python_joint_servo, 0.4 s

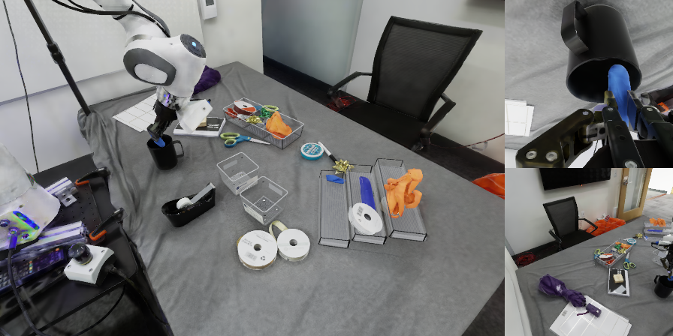R joints -32 13 25 -137 21 122 -149, 389 35 138, -35 43 -83, -80 -59 4, 16. Camera 266 -730 624, 39 63 -68, 82 -57 -5
arm.servo_j([-0.562, 0.228, 0.434, -2.391, 0.361, 2.125, -2.605])
arm.gripper.move(0.016)

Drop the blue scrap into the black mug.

arm.servo_j([-0.609, 0.294, 0.481, -2.375, 0.380, 2.154, -2.653])
arm.gripper.move(0.000)
